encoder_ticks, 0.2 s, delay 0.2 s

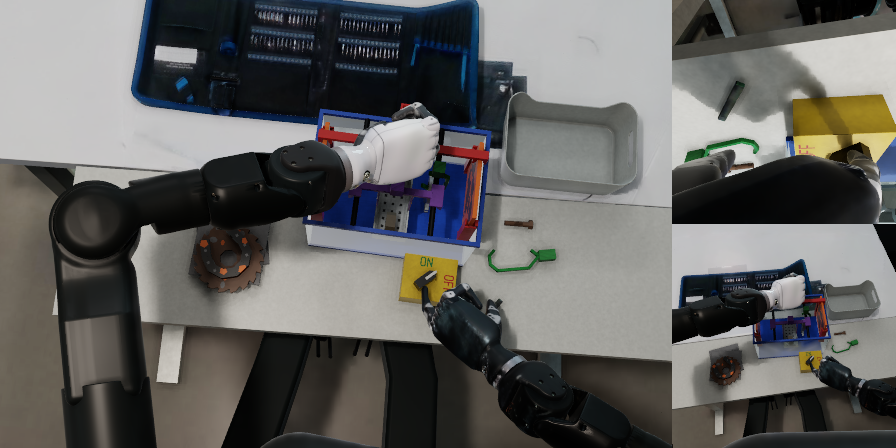R joints -35 -50 63 -28 -91 -4 23, 383 -130 55, 57 -3 -82, 4 100 -1, 86, tips -34 68 169, -35 167 176, -33 94 115, -52 95 112, -70 99 108. L joints -91 35 -87 5 54 -6 -12, 558 3 234, 70 4 -71, 6 -100 0, 43, tips 3 84 165, 5 148 178, 14 99 111, 32 102 111, 50 107 111. Camera 145 10 1279, 25 5 -97, 20 -98 0
1646,1481,2768,1728,1013,1998,2312,86,-34,68,169,-35,167,176,-33,94,115,-52,95,112,-70,99,108,1009,2450,1054,2105,2662,1981,1914,43,3,84,165,5,148,178,14,99,111,32,102,111,50,107,111

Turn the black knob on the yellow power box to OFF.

1634,1504,2770,1736,1010,1997,2314,86,-34,68,169,-35,167,176,-33,94,115,-52,95,112,-70,99,108,1009,2450,1054,2105,2662,1981,1914,39,3,84,165,5,148,178,14,99,111,32,102,111,50,107,111
